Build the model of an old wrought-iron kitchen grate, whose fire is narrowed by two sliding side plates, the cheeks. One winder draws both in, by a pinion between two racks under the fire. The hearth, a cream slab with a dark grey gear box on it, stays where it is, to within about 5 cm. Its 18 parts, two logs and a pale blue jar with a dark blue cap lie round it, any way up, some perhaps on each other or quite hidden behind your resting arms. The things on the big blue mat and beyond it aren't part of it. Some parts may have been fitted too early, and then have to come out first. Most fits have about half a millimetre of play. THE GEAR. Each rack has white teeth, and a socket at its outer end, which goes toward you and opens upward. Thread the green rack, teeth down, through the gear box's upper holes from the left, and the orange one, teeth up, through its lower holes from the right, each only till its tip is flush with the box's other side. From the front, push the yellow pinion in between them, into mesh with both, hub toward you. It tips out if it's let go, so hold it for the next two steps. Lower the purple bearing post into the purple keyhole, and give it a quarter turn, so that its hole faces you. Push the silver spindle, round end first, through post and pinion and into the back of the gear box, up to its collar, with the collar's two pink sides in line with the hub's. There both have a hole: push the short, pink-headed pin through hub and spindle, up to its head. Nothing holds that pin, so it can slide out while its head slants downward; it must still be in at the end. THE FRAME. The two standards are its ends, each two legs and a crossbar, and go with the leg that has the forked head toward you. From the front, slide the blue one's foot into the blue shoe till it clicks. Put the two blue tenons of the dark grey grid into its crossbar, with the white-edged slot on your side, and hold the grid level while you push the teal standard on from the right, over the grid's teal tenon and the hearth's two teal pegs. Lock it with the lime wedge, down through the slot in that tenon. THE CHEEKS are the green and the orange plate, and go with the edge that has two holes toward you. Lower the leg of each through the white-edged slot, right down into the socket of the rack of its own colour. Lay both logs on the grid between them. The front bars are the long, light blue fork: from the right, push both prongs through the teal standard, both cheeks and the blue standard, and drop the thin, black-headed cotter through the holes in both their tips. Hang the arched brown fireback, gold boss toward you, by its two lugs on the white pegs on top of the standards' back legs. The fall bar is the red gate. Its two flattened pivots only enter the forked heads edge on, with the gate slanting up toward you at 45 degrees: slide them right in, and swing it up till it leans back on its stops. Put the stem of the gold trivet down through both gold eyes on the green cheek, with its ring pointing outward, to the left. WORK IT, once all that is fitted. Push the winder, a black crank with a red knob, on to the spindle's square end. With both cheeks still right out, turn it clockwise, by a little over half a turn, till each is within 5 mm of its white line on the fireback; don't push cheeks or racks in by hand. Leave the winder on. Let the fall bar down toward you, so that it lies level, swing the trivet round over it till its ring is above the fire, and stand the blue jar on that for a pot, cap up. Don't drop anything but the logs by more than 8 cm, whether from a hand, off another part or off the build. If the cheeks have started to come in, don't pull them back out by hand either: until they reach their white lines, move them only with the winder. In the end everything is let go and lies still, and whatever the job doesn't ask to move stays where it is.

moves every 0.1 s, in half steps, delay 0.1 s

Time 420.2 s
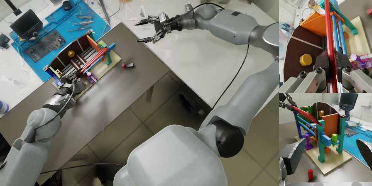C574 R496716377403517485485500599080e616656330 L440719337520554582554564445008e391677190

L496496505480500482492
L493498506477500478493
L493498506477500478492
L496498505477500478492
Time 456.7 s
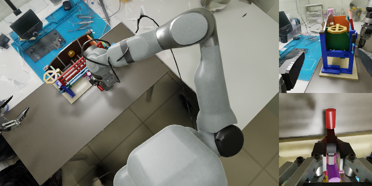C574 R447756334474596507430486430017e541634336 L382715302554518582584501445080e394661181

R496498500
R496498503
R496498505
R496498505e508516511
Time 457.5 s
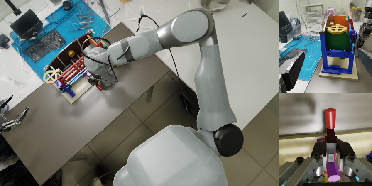C574 R446756334473596507430486430017e542640339 L382715302554518582584501445080e394661181

hold
R501498503500500500524
R499500502500500500524
R499500502500500500520
R500500500500500500506
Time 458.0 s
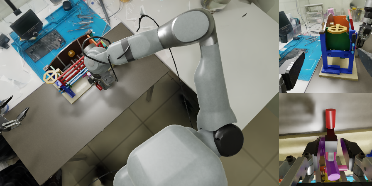C574 R446756335473596507430485430036e542640339 L382715302554518582584501445080e394661181

hold
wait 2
R504492500501500503500
R506484501
R508472497
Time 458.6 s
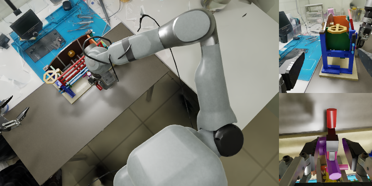C574 R446755335473596507430485430039e543639339 L382715302554518582584501445080e394661181

R510462493
R511460494
R511460496e528484497
R506476496e518494500
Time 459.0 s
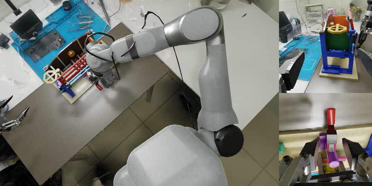C574 R448748335472596507430485430039e547636338 L382715302554518582584501445080e394661181

R500492496
hold
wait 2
R506518487503500504500
R510536478505500504500
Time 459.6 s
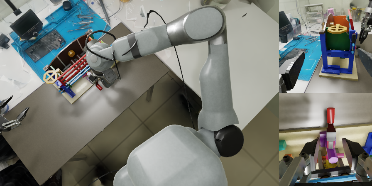C574 R448746334471595508430485430039e549636338 L382715302554518582584501445080e394661181

R519552469503502504500
R517554473503504504500
R511552481502502501500
R502548492502500501500
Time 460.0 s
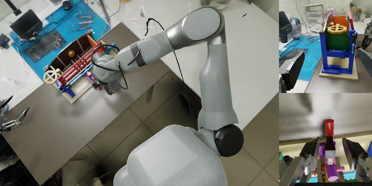C574 R450755330468594512429485431039e548639340 L382715302554518582584501445080e394661181

R496540498
R496536500
R494524504
R496518505
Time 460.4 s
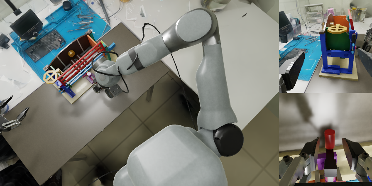C574 R449762329467594512430485431039e545642341 L382715302554518582584501445080e394661181

R498510504
R501506503
hold
hold
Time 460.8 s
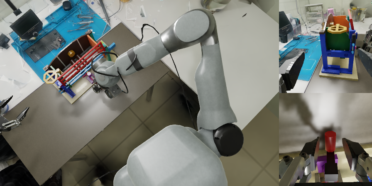C574 R449764330468594512430485431039e544643341 L382715302554518582584501445080e394661181

R499502502500500500461
R499502502500500500461
R500502500500500500474
R500500500500500500486
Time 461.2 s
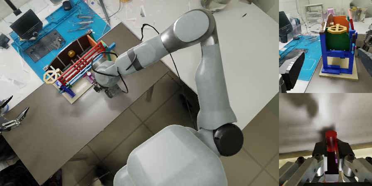C574 R449764330467594512429485431015e544643341 L382715302554518582584501445080e394661181

R500500500500500500486
R500500500500500500486
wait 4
R496498494501498498490
R493496488
R489492486
R487490485
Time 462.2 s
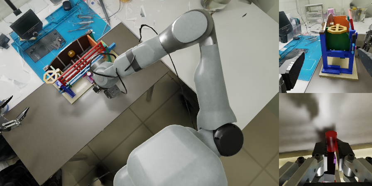C574 R448763329468594513430486430015e543643340 L382715302554518582584501445080e394661181

R487488485
R487484485e498510504
R492488489e503516508
R489488490
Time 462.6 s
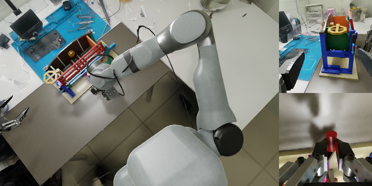C574 R446762326469594513430486430015e541643340 L382715302554518582584501445080e394661181

R491486491
R489480490
R488478492
R489476495e503504504
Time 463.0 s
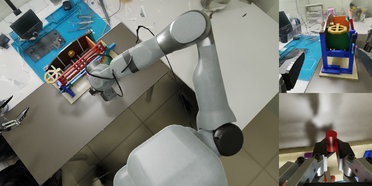C574 R445760325469594512430486430015e541644340 L382715302554518582584501445080e394661181

R491476496e506506505
R493484497
R496484498
R496480498
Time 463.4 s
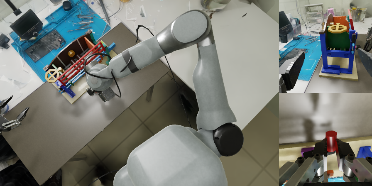C574 R444757324469594512430486430015e541644341 L382715302554518582584501445080e394661181

R497476501
R499474502
R501482503e513506506
R501482503e512508508
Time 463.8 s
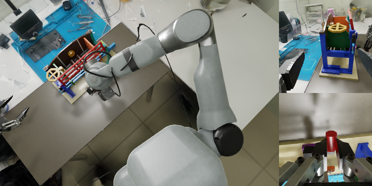C574 R444753324469594512430486430015e543643340 L382715302554518582584501445080e394661181

R501482503
R503478504
R505476504
R503484504
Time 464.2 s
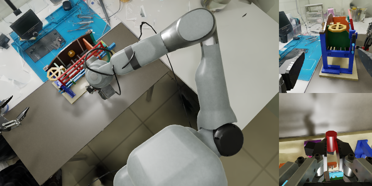C574 R445751325469594512430486430015e545643341 L382715302554518582584501445080e394661181

R504484506
R506482507
R507480510
R506482511
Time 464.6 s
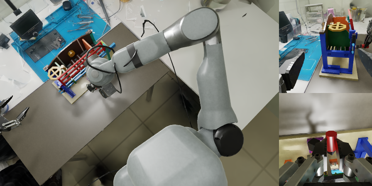C574 R446748326469594512430486430015e547642341 L382715302554518582584501445080e394661181

R509482513
R511484514
R507488510
R507490510
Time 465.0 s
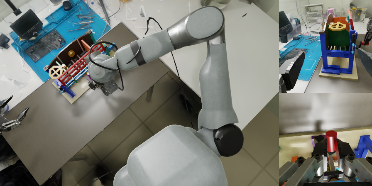C574 R448746328468594512430485430015e550641341 L382715302554518582584501445080e394661181

R509490513
R514492518
R514494518
R507494512
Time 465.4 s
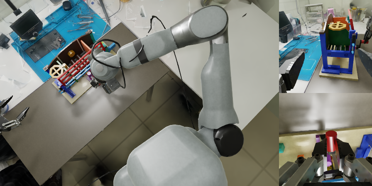C574 R450746330468594512430485430015e552641342 L382715302554518582584501445080e394661181

R507496510
R507498512
R507498512
R509500513
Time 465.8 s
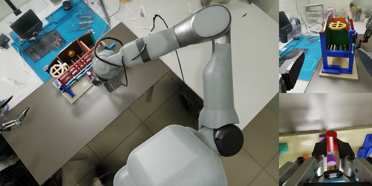C574 R451746331468594512430485430015e555641342 L382715302554518582584501445080e394661181

R510500516
R508500515
R505498509
R500498504
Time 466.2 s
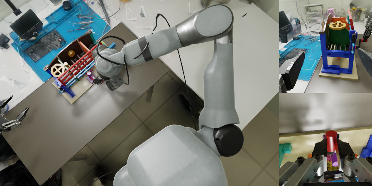C574 R453746333469594512430485430015e556642342 L382715302554518582584501445080e394661181

R500496504
R500496504
R500496504
R498496504
R498498504
R498498504
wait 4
R499498502502500501524
R499498502502500501524
R502500496498498499519
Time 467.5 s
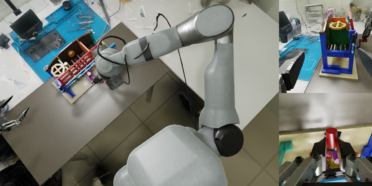C574 R453746334468594513430486430025e557641342 L382715302554518582584501445080e394661181

R503504493499498497506
R500504496
R500502496
R502502496
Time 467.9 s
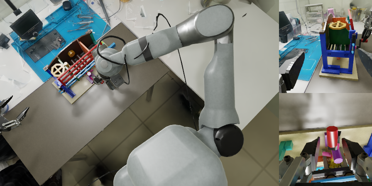C574 R453746334468594513430486430038e557641342 L382715302554518582584501445080e394661181

R504494495
R507486494498500499500
R509472495
R510462498
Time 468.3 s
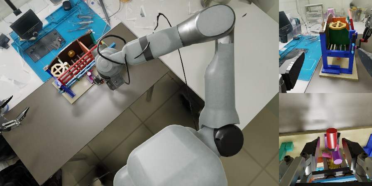C574 R454744333469594512430486430038e558640342 L382715302554518582584501445080e394661181

R511458496
R511460494
R506476496
R501490498
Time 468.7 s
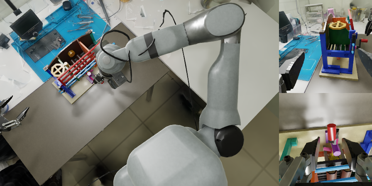C574 R456737333469594512430486430038e561637341 L382715302554518582584501445080e394661181

hold
hold
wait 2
R506494507489508504540 L516492512496502500460
R511490514480516506540 L532484526493504501460
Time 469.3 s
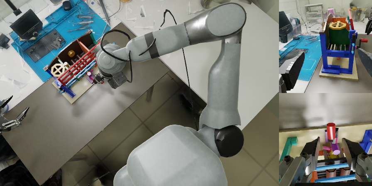C574 R457736332468594511430484431043e563637341 L383715302554518582584501445074e394661181

R521488532467526509531 L556468541492508503471
R527488537460532510513 L571464551490510502490
R534484551452540513500 L589458564489512499500e499478522
R537482553447544515500 L599460571486514496500e497480534
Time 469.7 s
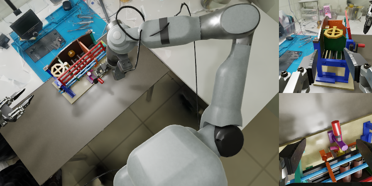C574 R461733337463592493420464452080e575643342 L393710311557525578581497442040e395656184

R542482561445548514500 L607462574487518494500
R542482561443546513500 L609474575487518494500
R544484562443546513500 L596496569483516499500
R546486563443548513500 L587512560477516502500e499478577
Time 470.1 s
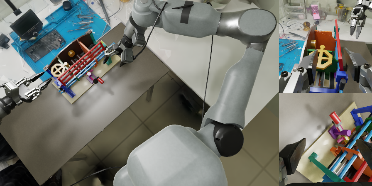C574 R469727347447579470417444499080e592652342 L414704326566530569574488434040e394650195

R545490559446546512500 L573514552477512507500e504482568
R544492558448544511500 L562510547481510509500
R544490556446544512500 L548508535483508508500
R548490558443544513500 L535504529487506505500
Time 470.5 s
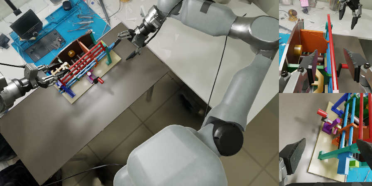C574 R478722357428558462431445547080e604661339 L428707336570543557569480431040e395645209

R548492558444544511500 L523504522489504504500
R546492557445544510500 L521504516492504503500
R542492548449538509500 L512502508e500502509
R540496541456534510500 L505500503e496506498
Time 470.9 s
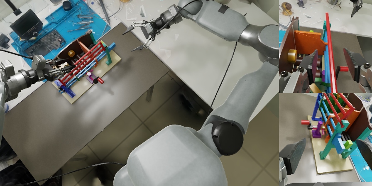C574 R487718368412535468457468584080e614668334 L433708340570549552568476430040e397642216

R532498535464530507500
R527500528467526504500
R518498517473518505500
R516502514480514504500
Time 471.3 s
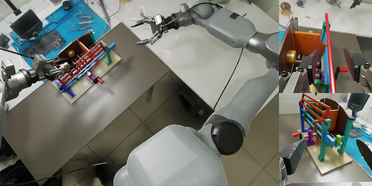C574 R493715375405522479477489597080e621671329 L433708340571549551567476430040e397643216

R512504512484512501500
R509504509487510500500
R505506504493504501500
R502508501
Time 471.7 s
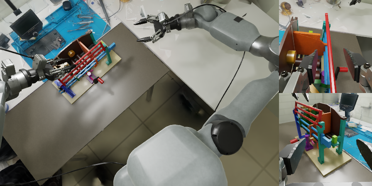C574 R495714377403517485484499599080e624673326 L433708340570549551567476430040e397643217

R502508501
R502506501
R502506501
R500506500
R502506501
R500504500
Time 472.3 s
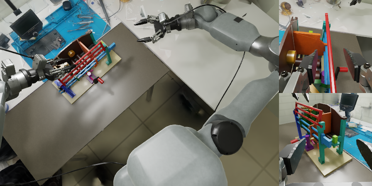C574 R495715377403517485484500599080e624673326 L433708340570549551567476430040e397643217

R499502502
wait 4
L511508510500498500491
L523514517500498500491
L534518518500500500494
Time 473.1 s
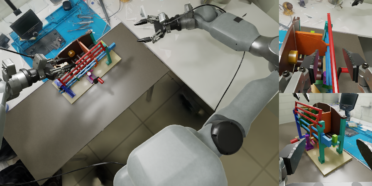C574 R495715377403517485484500599080e624673327 L434709341569549553569476431035e397643217

L533516520
L528514515
L523512513
L516508508
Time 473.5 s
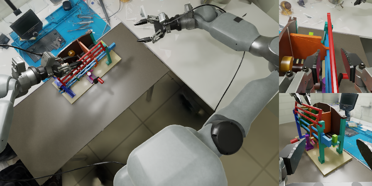C574 R495715377403518485484500599080e624673327 L439712345569549553569477431032e397644220

L513504506
L508502502
L506500501
hold
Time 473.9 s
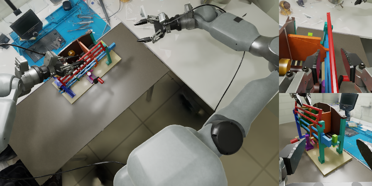C574 R495715377403518485484500599080e624673327 L441713346569549553569477431032e397644222

hold
hold
L502500501500500500468
L502500501500500500468
L502500501500500500480
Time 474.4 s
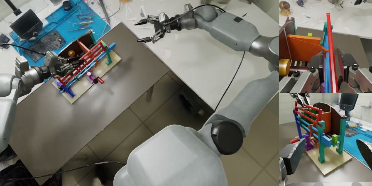C574 R495715377403518485484500599080e624673327 L441713346569549553569477431014e397644222

L500500500500500500493
L500500500500500500493
L500500500500500500493
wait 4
L501500498504500502493
L502500496506500505493
L503500495507500508493
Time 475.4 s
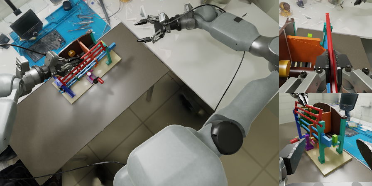C574 R495715377403517485484500599080e624673327 L441713346569549553569478431008e397644221

L503498495510500511493
L503498493513502515493
L506500492517502517493
L509500491519502520493
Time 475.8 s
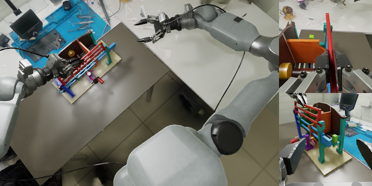C574 R495715377403517485484500599080e624673327 L442713345565550557570491429008e397642217

L510498489521500521493
L508500488521500521493e493506457
L508502488523500522493e493510459
L509502491523500522493
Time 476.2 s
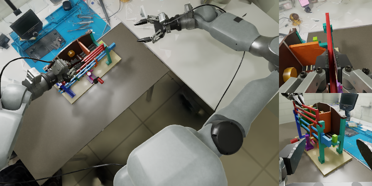C574 R495715377403517485484500599080e624673327 L443713344557551565569513429008e397642210

L510504489521500521493
L508504488521500521493
L508504488521500521493
L507504490523500522493
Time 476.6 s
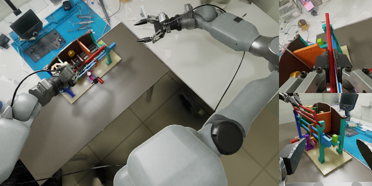C574 R495715377403517485484500599080e624673327 L445714342549548573565536433008e396643204

L509504491523500522493e493522472
L509506491521498521493e492524474
L508506493522498519493
L509506491522500519493
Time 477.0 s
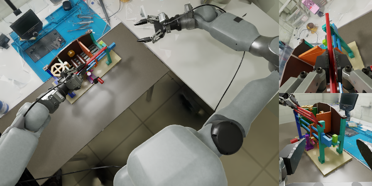C574 R495715377403517485484500599080e624673327 L446715341541542581557557441008e395646199

L507508490521500521493
L506508492521500521493
L508510493521500521493
L506510492522500519493e491530491
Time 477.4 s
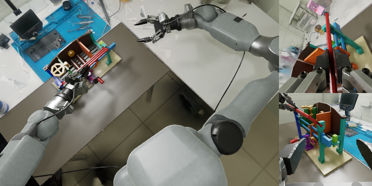C574 R495715377403517485484500599080e624673327 L448716339535535587546575452008e394648198

L504510491522500519493e491534491
L505510494522500519493
L506510496521500521493
L504510495521500521493
